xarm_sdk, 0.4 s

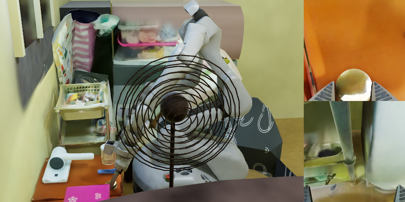R 437 -218 -297, 51 2 -86, 0 -100 -2, 119. L 429 490 -174, 35 -14 -93, -23 -97 7, 50. Base. Camera 313 1911 742, -4 -94 -34, -100 4 0
right.set_servo_cartesian([437.1, -217.6, -296.9, -178.7, -30.5, -0.8])
right.set_gripper_position(844)
left.set_servo_cartesian([429.0, 490.4, -174.1, 176.0, -21.8, -11.9])
left.set_gripper_position(353)
base.move(0.0, 0.0, 0.0)

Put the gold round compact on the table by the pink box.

right.set_servo_cartesian([437.0, -217.6, -297.0, -178.7, -30.5, -0.8])
left.set_servo_cartesian([428.3, 491.7, -174.3, 175.9, -21.6, -11.7])
left.set_gripper_position(489)
